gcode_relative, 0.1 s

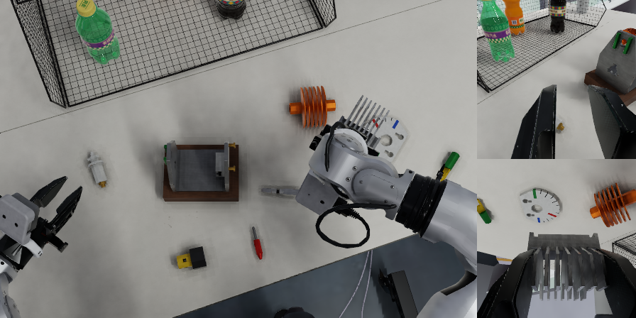R 331 -183 150, 37 -34 -87, 66 75 -1, 46. L 344 229 126, 72 -66 -20, -67 -74 0, 24. Camera 87 22 917, 31 -5 -95, -17 -99 0

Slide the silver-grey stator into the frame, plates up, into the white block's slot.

T1 G91 G1 X-11.2 Y22.9 Z2.7 A0.0 B0.4 C5.3 S0.0
T2 G91 G1 X0.0 Y0.0 Z0.0 A0.0 B0.0 C0.0 S24.1
